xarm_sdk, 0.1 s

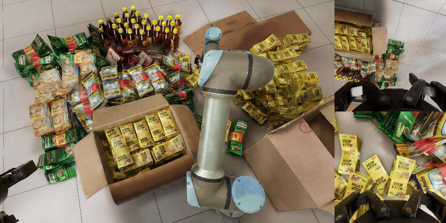R 655 -590 117, 0 0 -100, 87 49 0, 79. L 370 307 664, 49 -2 -87, 2 100 -1, 88. Camera 89 12 1247, 36 -21 -91, -51 -86 0
right.set_servo_cartesian([655.3, -590.2, 116.9, 179.9, -0.1, 119.3])
right.set_gripper_position(764)
left.set_servo_cartesian([369.9, 307.5, 664.4, -179.6, 29.6, 178.9])
left.set_gripper_position(850)

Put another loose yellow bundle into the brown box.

right.set_servo_cartesian([677.5, -585.0, 123.7, 179.9, -0.2, 108.9])
right.set_gripper_position(762)
